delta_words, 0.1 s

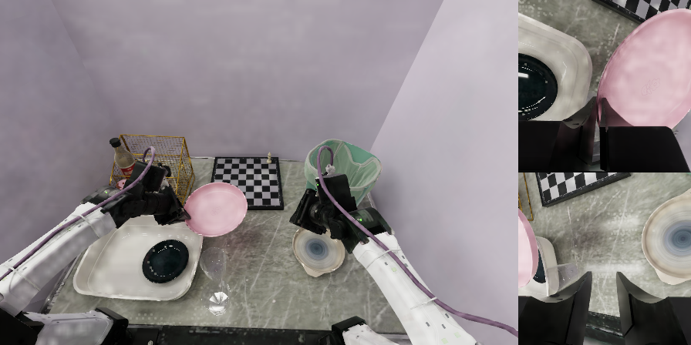R 128 572 371, -23 71 66, 90 42 -13, 30. L -215 606 403, 25 79 56, 85 -45 26, 5. Camera 803, 2 71 70, 100 -2 0

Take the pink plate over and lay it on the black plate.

R right 49 down 34 near 14 tipnear 1 cw 2 tipright 5 close 1 L left 30 up 2 near 10 tipaway 2 cw 1 tipright 3 close 5
